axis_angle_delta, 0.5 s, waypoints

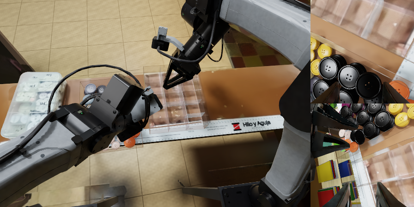R 318 -47 143, -34 59 -73, 79 -23 -56, 29. L 260 59 74, 44 -27 -86, -85 -44 -29, 45. Camera 68 40 558, 41 -10 -91, -12 -99 5

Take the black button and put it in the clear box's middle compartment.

right rotation: -0.90 0.07 0.42 0.1; gripper: 2.8
left position: 0.0 0.4 -2.1; rotation: 0.85 0.49 0.19 3.9; gripper: 4.6
